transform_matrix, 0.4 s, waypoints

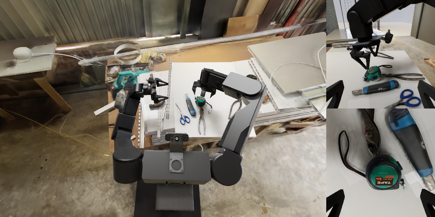R 500 -199 336, -19 -1 -98, 27 96 -6, 99. L 460 39 426, 0 -100 0, -100 0 0, 99. Camera -165 50 1281, 51 1 -86, 2 -100 0
right matrix: -0.945 0.267 -0.188 0.500 0.273 0.962 -0.009 -0.199 0.179 -0.060 -0.982 0.336; gripper: 0.099
left matrix: -0.004 -1.000 0.000 0.460 -0.002 0.000 -1.000 0.039 1.000 -0.004 -0.002 0.426; gripper: 0.099

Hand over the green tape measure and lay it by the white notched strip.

right matrix: -0.941 0.271 -0.203 0.502 0.281 0.960 -0.022 -0.196 0.189 -0.077 -0.979 0.329; gripper: 0.100
left matrix: -0.005 -1.000 0.002 0.460 -0.002 -0.002 -1.000 0.039 1.000 -0.005 -0.002 0.426
